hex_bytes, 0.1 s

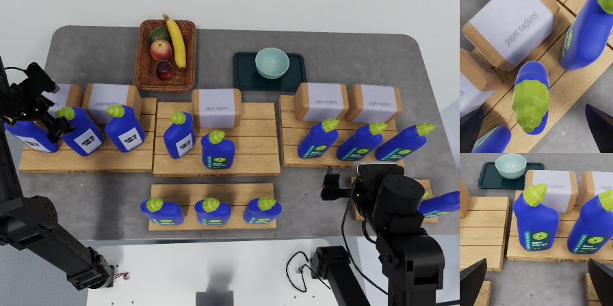R 304 636 216, -2 61 79, 100 0 2, 87. L -378 689 363, 25 92 31, 71 4 -70, 87. Camera 932, 5 93 37, 100 -6 0

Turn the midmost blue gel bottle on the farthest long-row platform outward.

8008008008008008000157DB8058A27C37DD8064A2
